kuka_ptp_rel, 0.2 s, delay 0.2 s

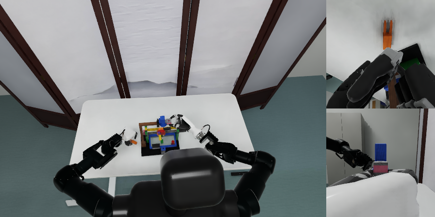R joints 54 -35 13 98 -24 -24 16, 431 -8 280, -3 98 20, 100 3 0, 23, tips -18 140 185, -14 180 189, -25 143 149, -46 148 144, -68 151 138. L joints -51 48 -19 -89 107 -14 6, 432 216 58, -15 -33 -93, 88 -48 2, 34, tips 44 115 189, 44 187 194, 49 130 149, 69 134 140, 89 138 129. Camera -104 41 1182, 57 -2 -82, -4 -100 -1

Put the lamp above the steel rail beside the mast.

R: GRIP(0.0)
L: PTP_REL {A1 -0.41, A2 -1.23, A3 0.59, A4 0.62, A5 0.92, A6 -0.65, A7 1.19}
L: GRIP(40.4)
